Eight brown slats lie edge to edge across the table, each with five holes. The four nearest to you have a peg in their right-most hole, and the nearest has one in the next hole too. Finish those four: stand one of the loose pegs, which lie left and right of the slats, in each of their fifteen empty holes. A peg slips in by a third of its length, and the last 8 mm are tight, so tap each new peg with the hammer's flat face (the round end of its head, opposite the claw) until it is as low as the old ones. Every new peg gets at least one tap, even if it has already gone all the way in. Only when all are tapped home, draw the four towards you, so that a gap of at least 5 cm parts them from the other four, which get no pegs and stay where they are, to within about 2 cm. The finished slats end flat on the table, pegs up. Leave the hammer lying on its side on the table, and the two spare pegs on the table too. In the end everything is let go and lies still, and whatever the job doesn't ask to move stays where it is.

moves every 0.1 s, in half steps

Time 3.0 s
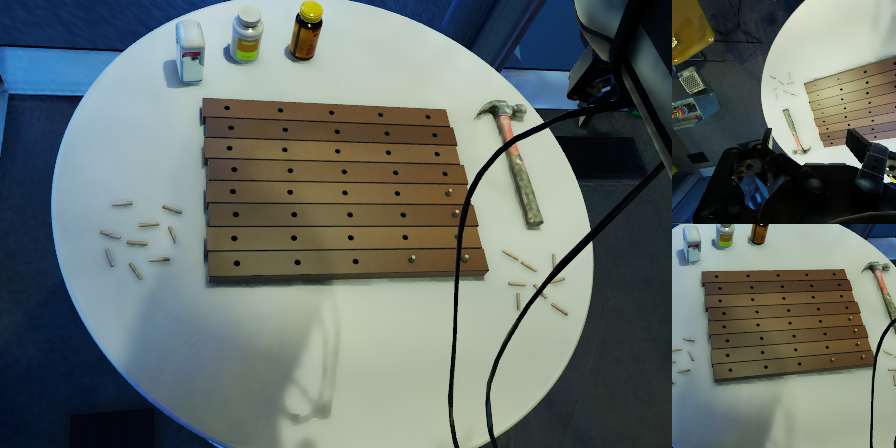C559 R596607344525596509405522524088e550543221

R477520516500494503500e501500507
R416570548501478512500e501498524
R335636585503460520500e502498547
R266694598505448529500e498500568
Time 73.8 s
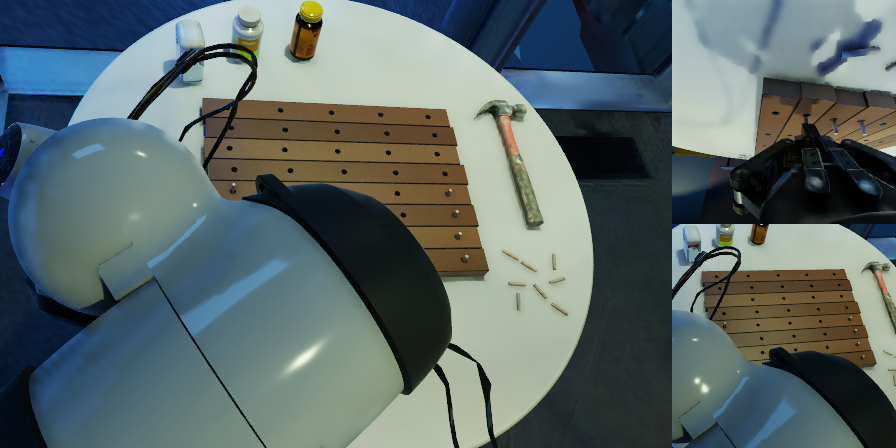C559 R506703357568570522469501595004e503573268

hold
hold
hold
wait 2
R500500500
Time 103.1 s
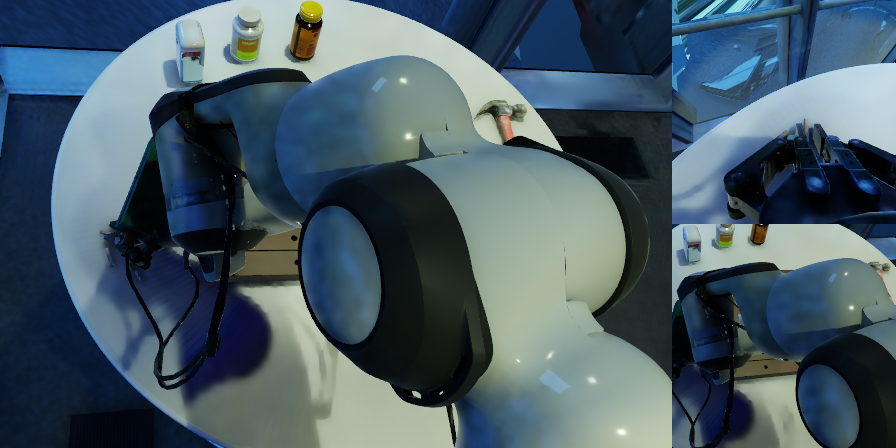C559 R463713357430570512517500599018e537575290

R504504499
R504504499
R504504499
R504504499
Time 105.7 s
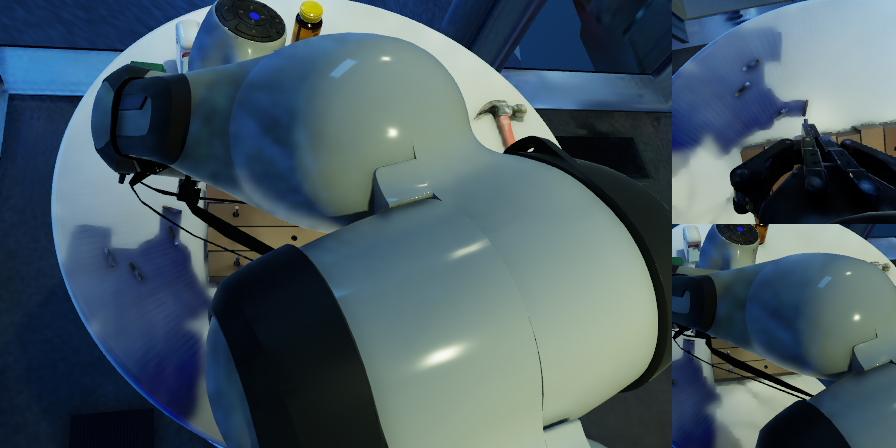C559 R489694367486599503504498600004e526562273

R566482519494492451496
R566488522493492449496
R565494525495490448496
R565498528495490448496
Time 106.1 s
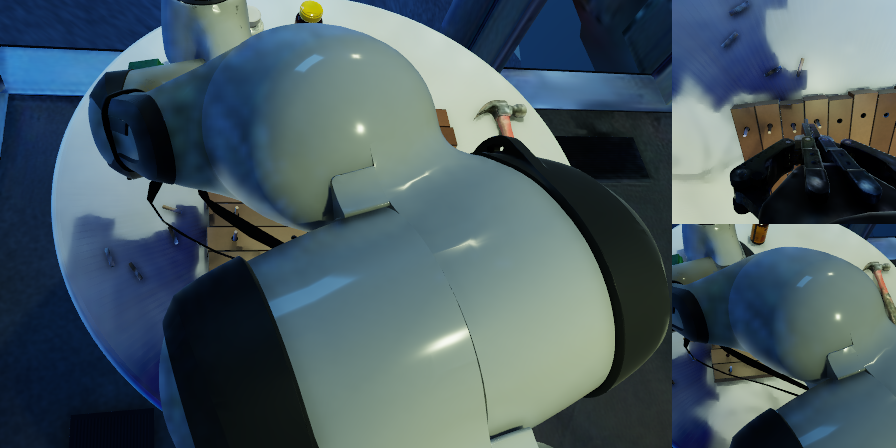C559 R500692371513599502498498600004e522564273

R565500528496490447496
R565502528498492448496
R568502528499492447496
R568504528499492447496
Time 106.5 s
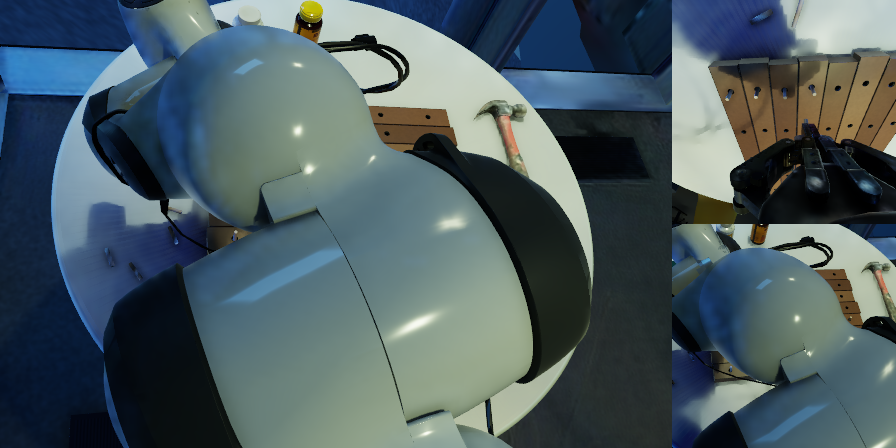C559 R512692376539592505493498600004e515569275

R565512525500492449496
R560520524500492452496
R540520515498494466496
R531524511498496471496
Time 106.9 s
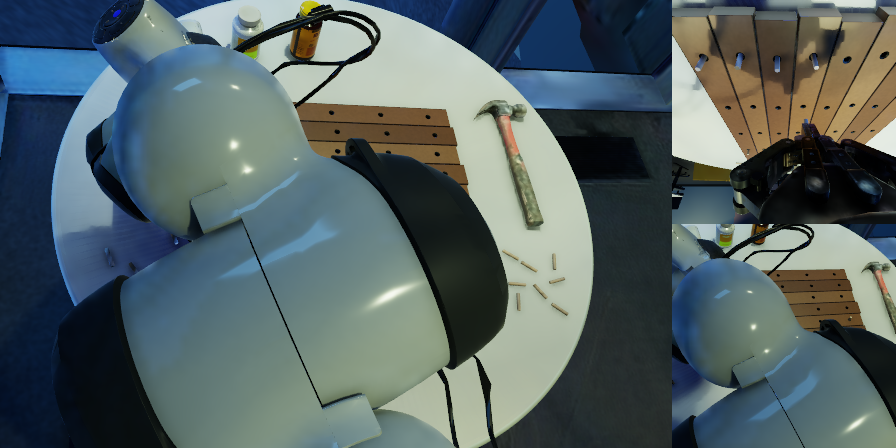C559 R520694379558581509488498599004e509575277

R527524509497498477496
R526524507498498478496
R521524504496498482496
R516524500496500485496
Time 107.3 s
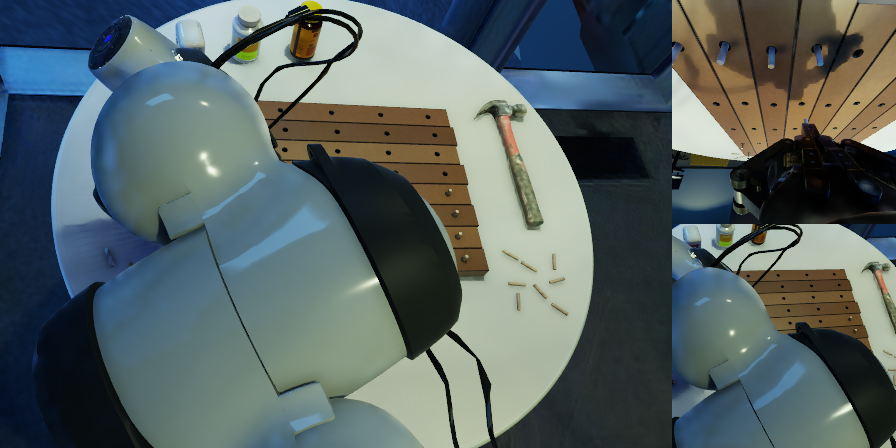C559 R524698381566574511485498599004e506580278

R512520499496500488496
R509516498497500490496
R505516496497502492496
R503518495496502495496
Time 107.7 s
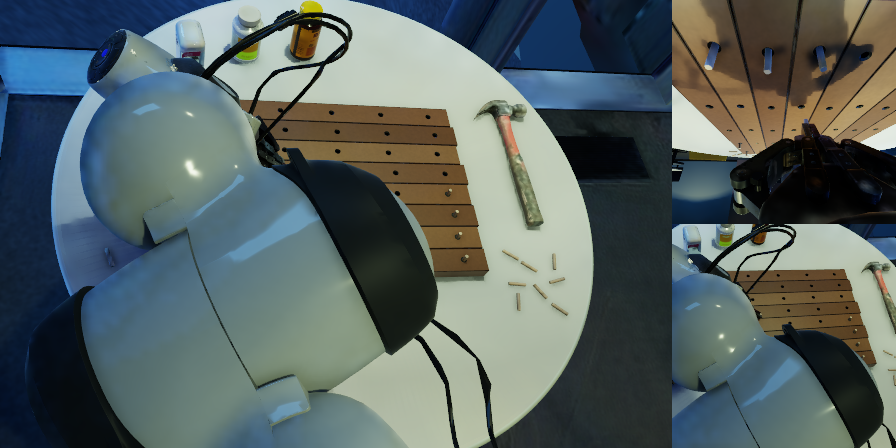C559 R526700382569572512485498599004e504583279

R502514493
R501512492
R499510493
R499508493
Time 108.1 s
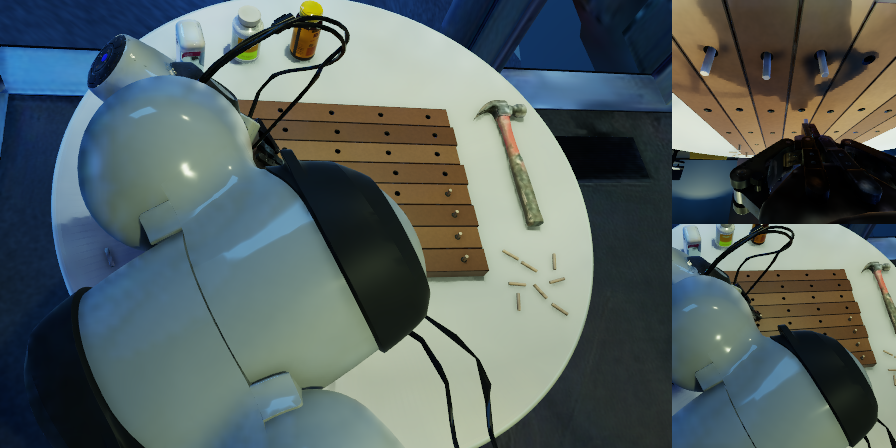C559 R526701382569571512485498599004e504584280

R499506493
R498504491
R498504491
R498504491
R498504491
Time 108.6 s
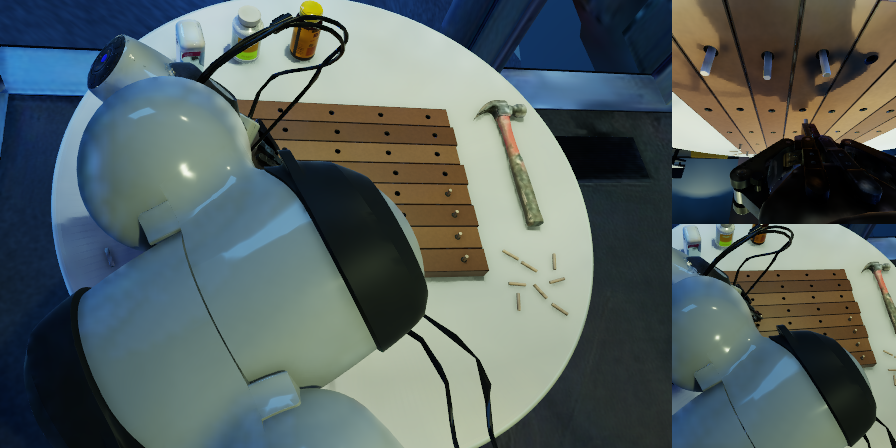C559 R526702382570570511485499599004e503584280

R497504492
R496504495
hold
hold
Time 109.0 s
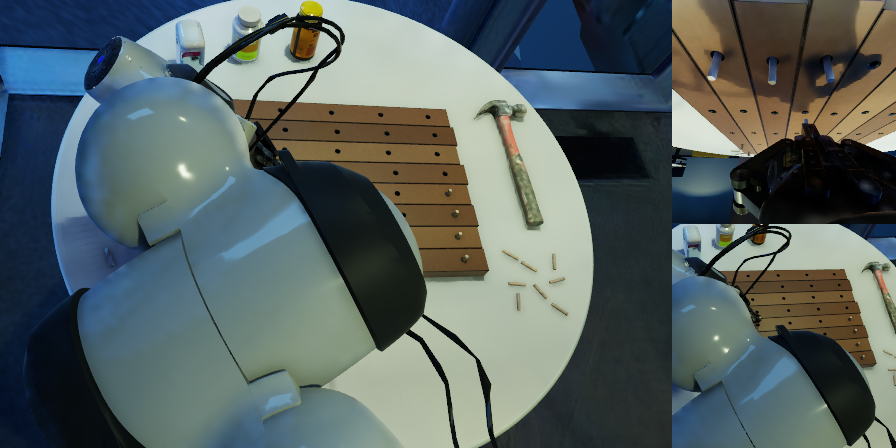C559 R526702381570571510485500599004e503585280

hold
hold
hold
hold
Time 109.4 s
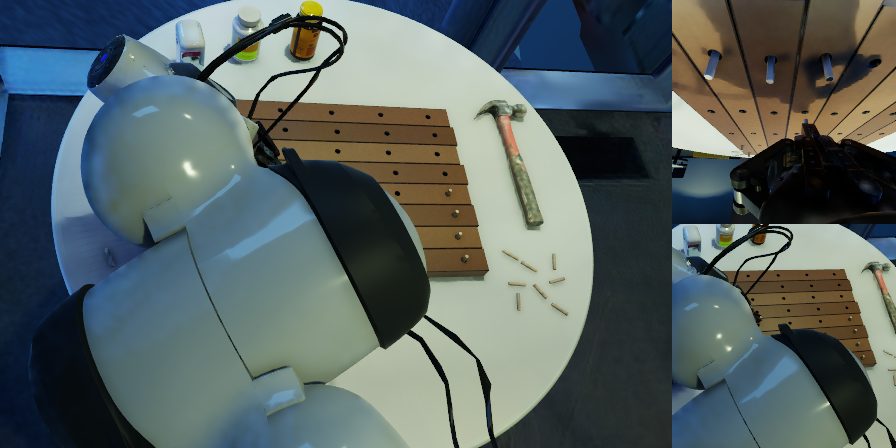C559 R526702381570571510486500599004e504585280

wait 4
R500500500
R499502498
R499504498
R500506500
R500508500
R500510500
R500512500
R500512500
R500512500
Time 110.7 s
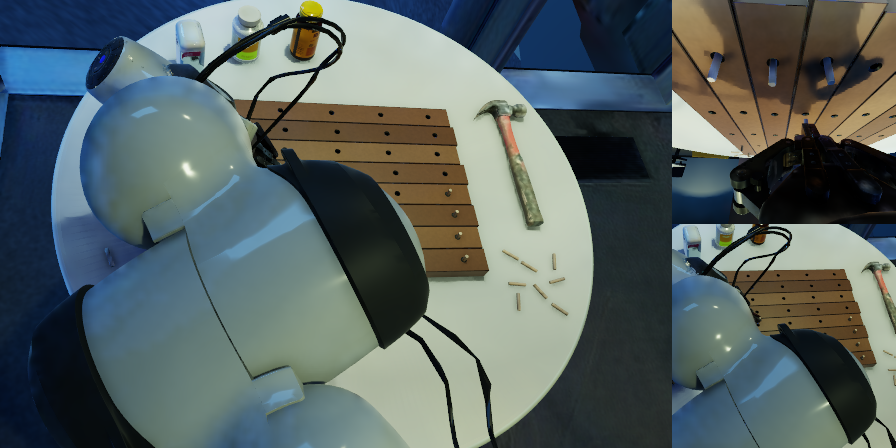C559 R526703381570571510485501599004e504585280

R501512502
R501512502
R501510502
R500508503
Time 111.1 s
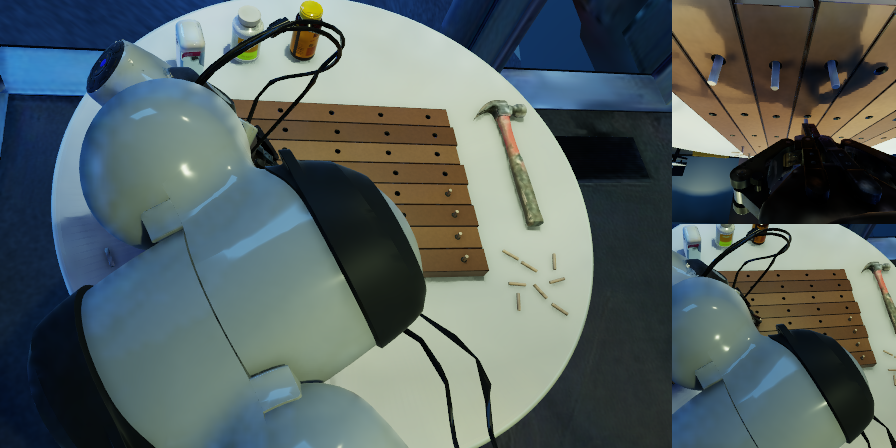C559 R526704380570571510485501599004e504585281

R498504504
R497502505
R497502505
R497502502
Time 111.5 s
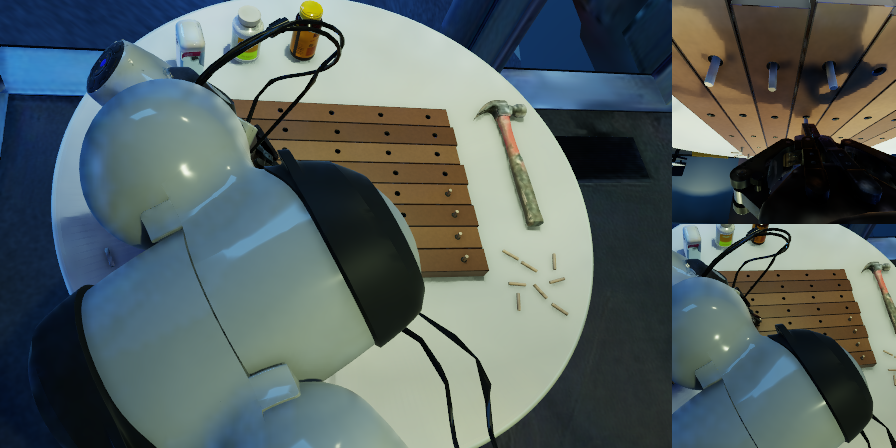C559 R526704381570571510485501599004e504586281

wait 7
R502502499
hold
R502504499
R502504499
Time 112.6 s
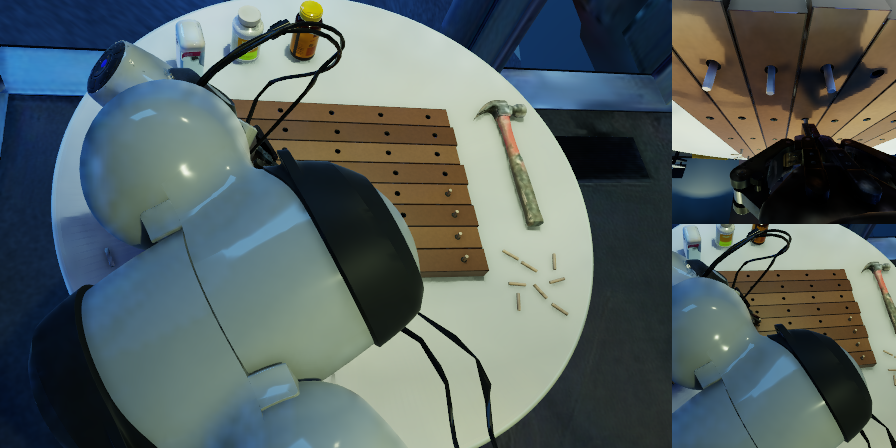C559 R526705381570571510486500599004e503586281

R502504499
R502504499
R500504500
R500506500
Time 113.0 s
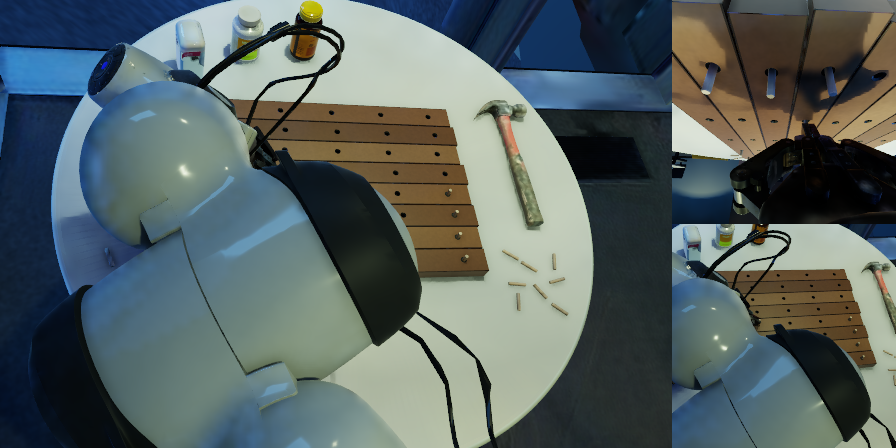C559 R526705381570571510485500599004e503586281

R500506500
R500504500
hold
hold
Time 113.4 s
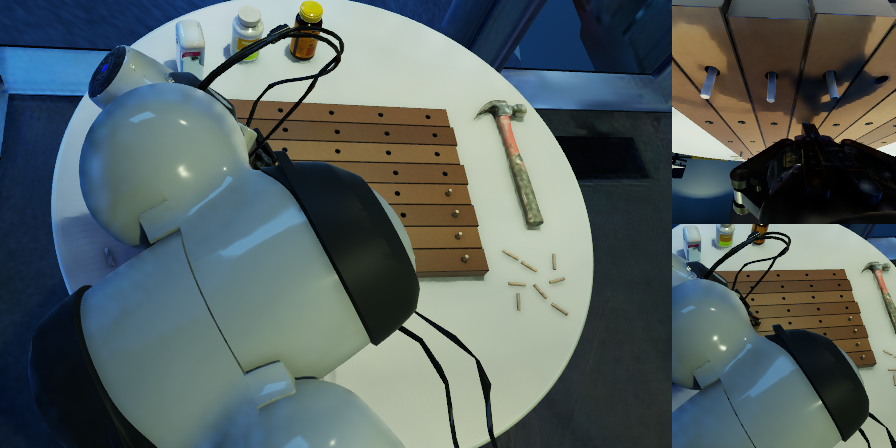C559 R526706381570571510485500599004e503587281

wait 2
R500502500
R500504500
R500504500500500500514
R500502500500500500514
R500502500500500500513
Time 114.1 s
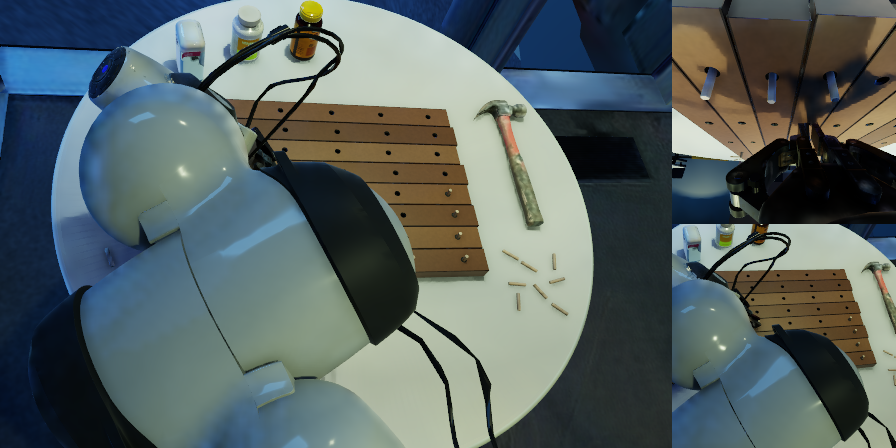C559 R526706381570571510485500599015e503587281

hold
R498480501
R498460501
R504438499499500506500
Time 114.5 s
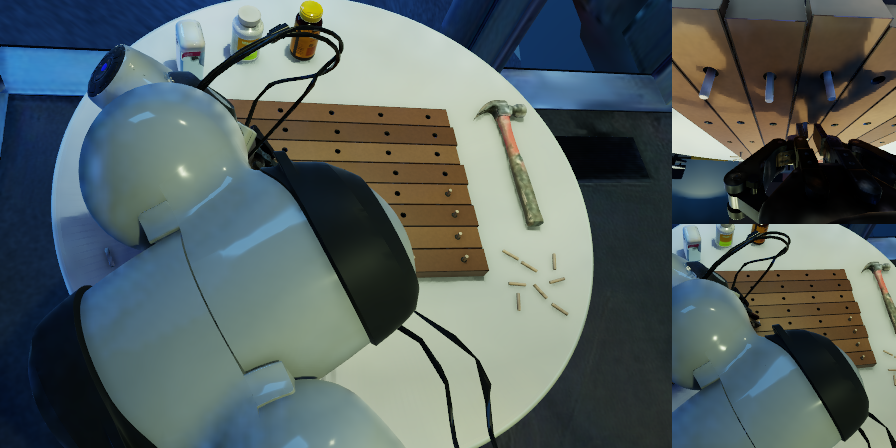C559 R525705381569571511485499599018e504586281

R513418494497500512500
R540422483493502526500
R565432469489500537500
R586454457489500544500
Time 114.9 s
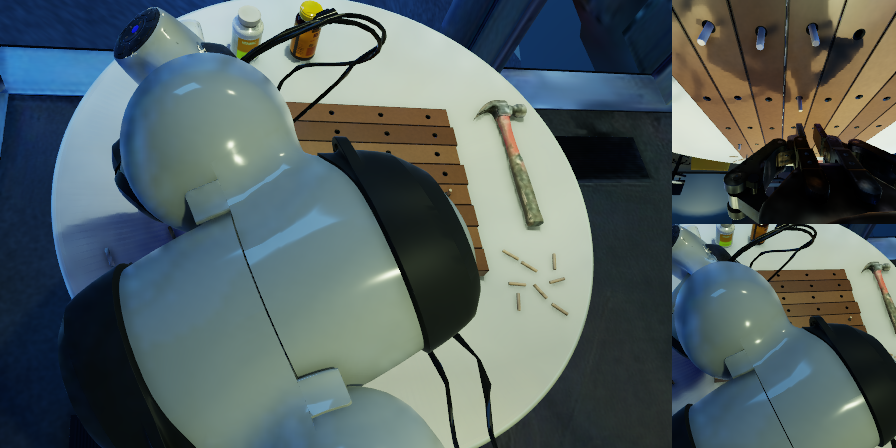C559 R530697383561579509488498599018e510578280

R596470450489498544500
R580482447491498540500
R572490443491496540500
R565492444491496540500
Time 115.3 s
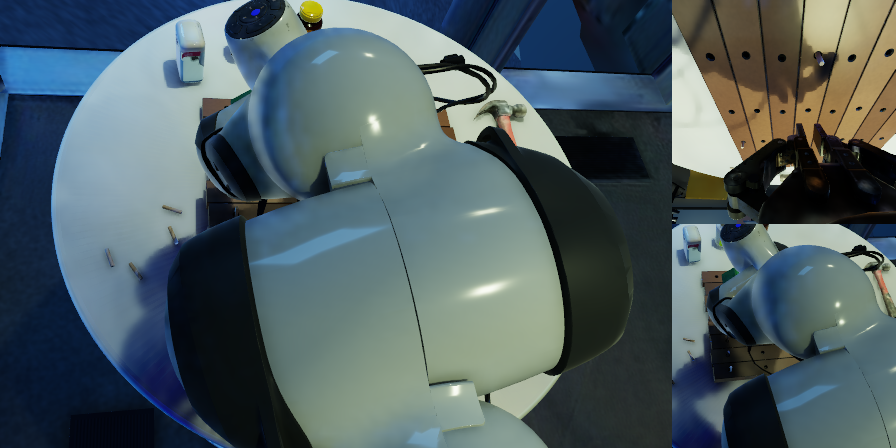C559 R546695380545589505490499599018e523569279

R560492447493496536500
R566490451494496538500
R568488451494494538500
R562488453494494538500
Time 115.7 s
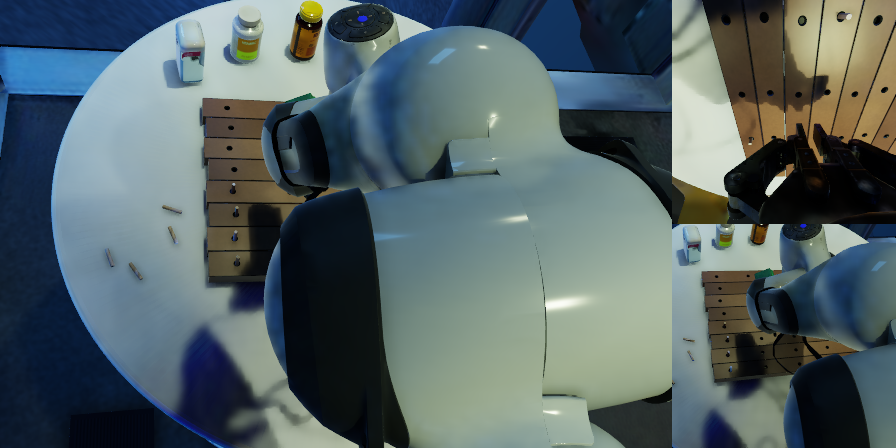C559 R558695375528596503491500600018e535564278

R568488454496494537500
R569488455497494538500
R563488458497494535500
R565490459496496537500
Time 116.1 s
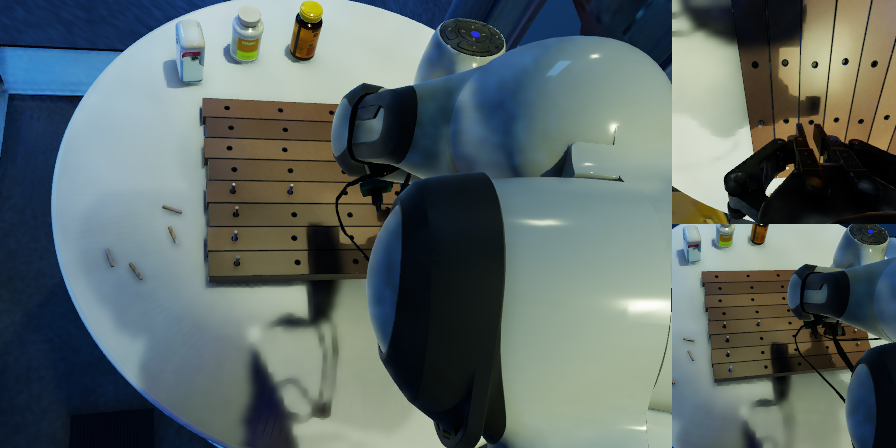C559 R571695371510600501492500600018e546561277

R566490458496496537500
R559490459494496535500
R561490457493494536500
R561488462493494539500
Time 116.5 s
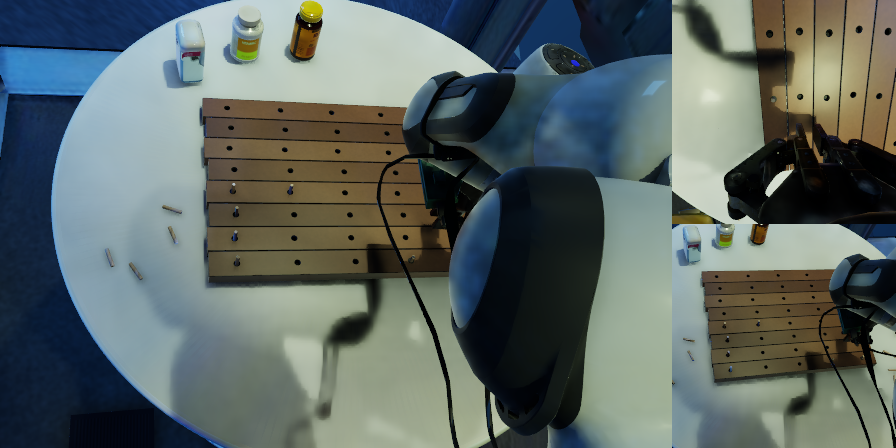C559 R583695367493600500493499600018e555561276

R556488468494494538500
R562490472494496538500
R566496474495496539500
R559502479496496537500
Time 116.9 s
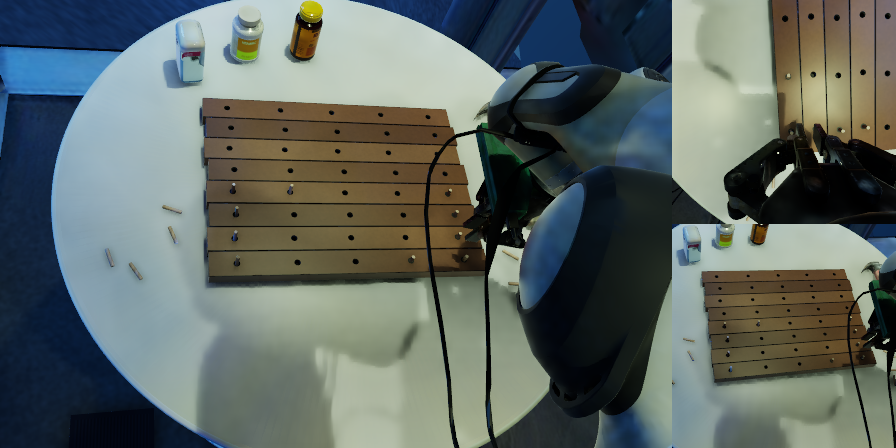C559 R595693362475597499495499600018e565562276

R565508479495496539500
R566510481495496539500
R557510485494494535500
R557516488496496534500
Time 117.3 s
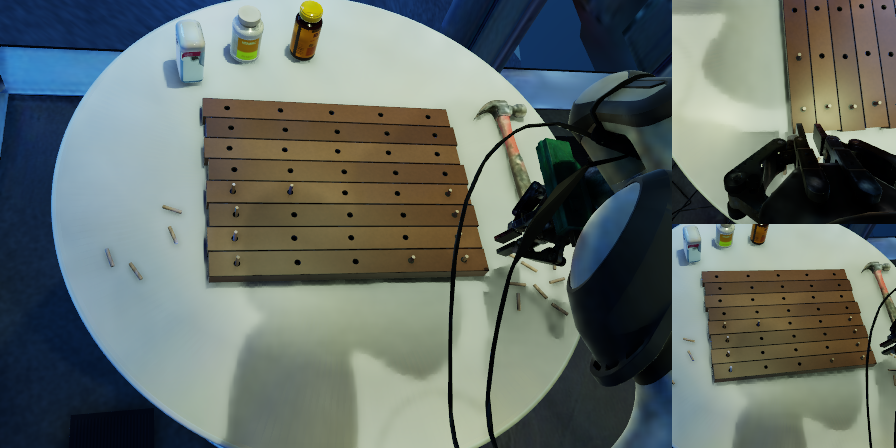C559 R607694358459591498496500600018e575567278

R555520489497496535500
R555526489497496535500
R558528490497496535500
R548528493498496530500
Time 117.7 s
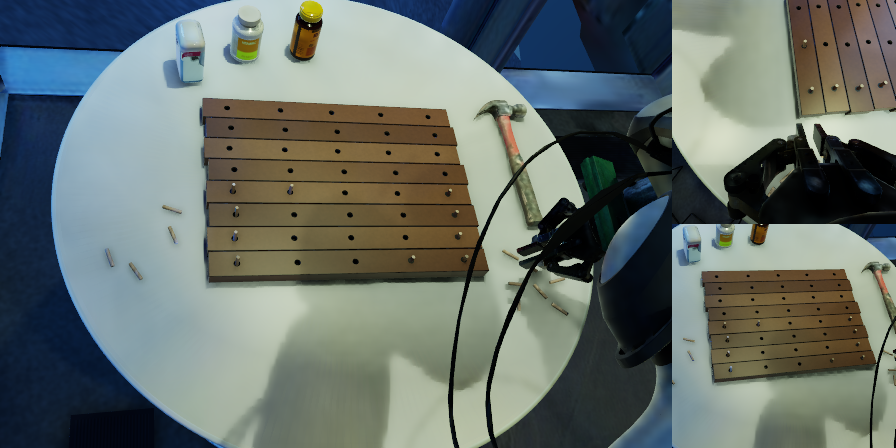C559 R617697355446584498497500600018e585576280

R536526497499496524500
R526524500498496520500
R518520501499496518500
R519518498499496518500
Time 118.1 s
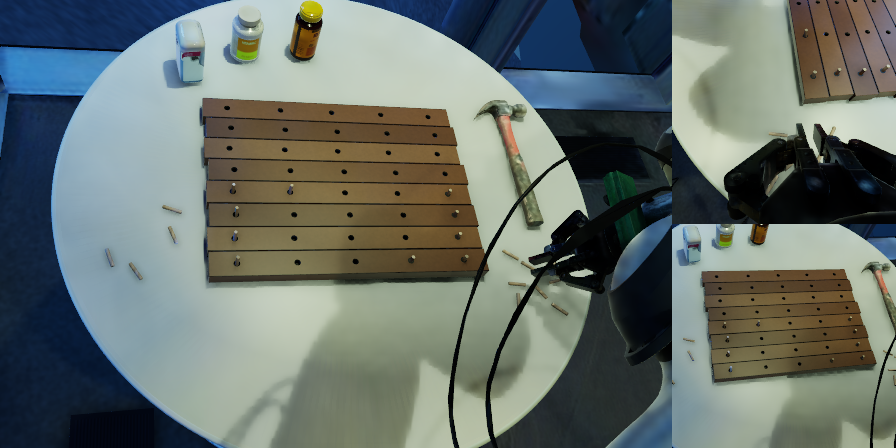C559 R623701354439579499498500600018e593584282

R519518495499496518500
R522520493498498517500
R521520494498498517500
R512514496498496514500
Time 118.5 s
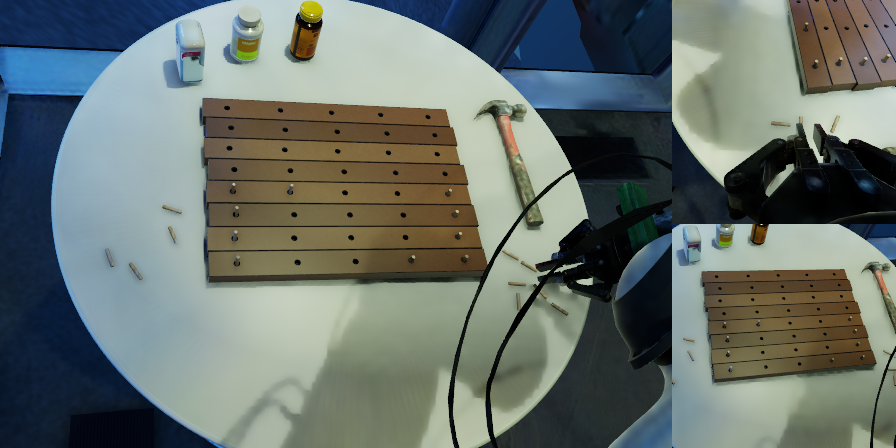C559 R627704353434575500500500600018e598590282

R508512497499496511500
R505510496499496511500
R503508498499496511500
R502510496499498511500
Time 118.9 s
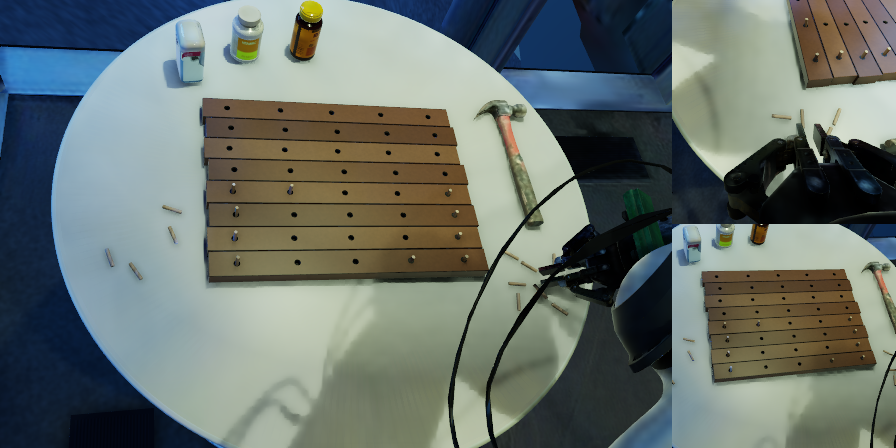C559 R630706353432573500500500600018e600595283

R503512495499498508500
R501510494499498508500
R496506495498496507500
R492504496498496507500
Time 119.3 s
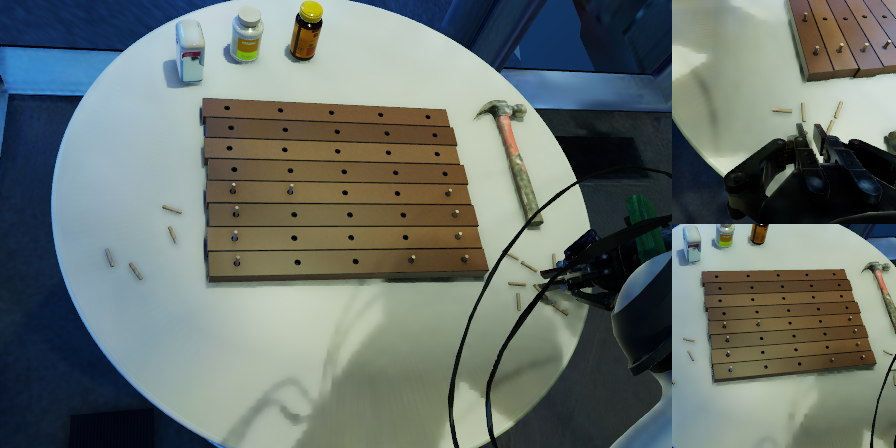C559 R631708352431572501501500600018e602598282

R490500497499496506500
R488498497499496506500
R489496496499496506500
R491496495499496506500
R491496495499496506500
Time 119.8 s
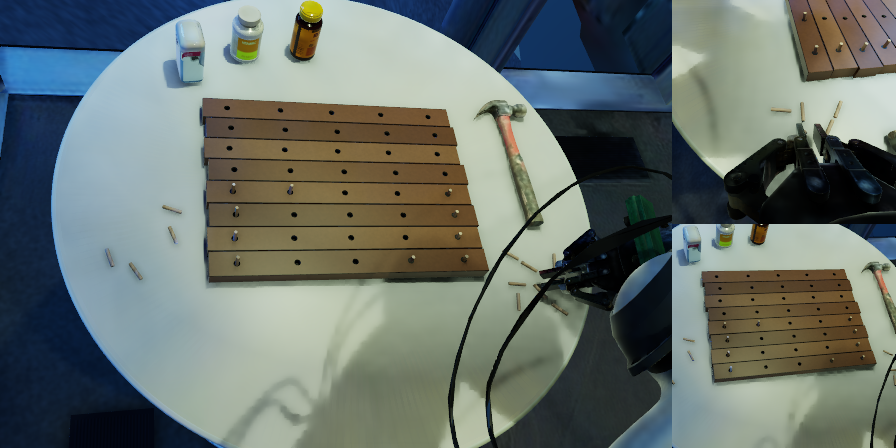C559 R631709353430572501501500600018e602598283

R491496495498494504500
R492498496498496504500
R495500497
hold
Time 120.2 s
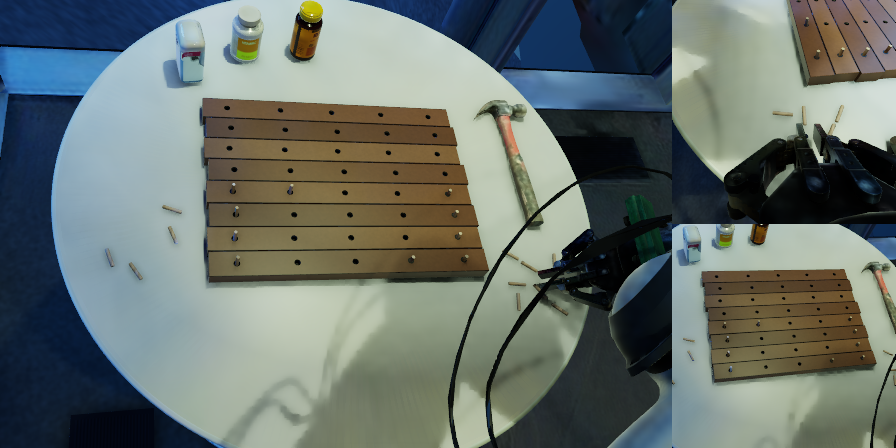C559 R630708352429570500500500600018e603599283

hold
hold
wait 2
R487500500
R473502501
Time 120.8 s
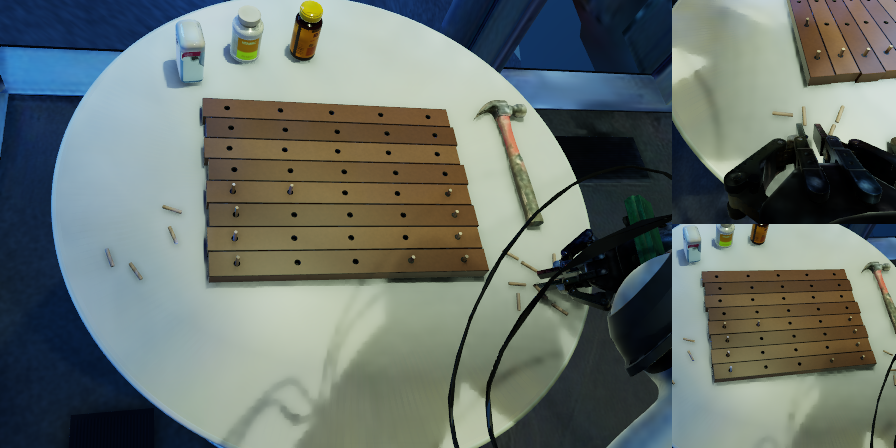C559 R630709352429570500499500600018e602600283

R473502501
R467506500
R469506499
R473506498
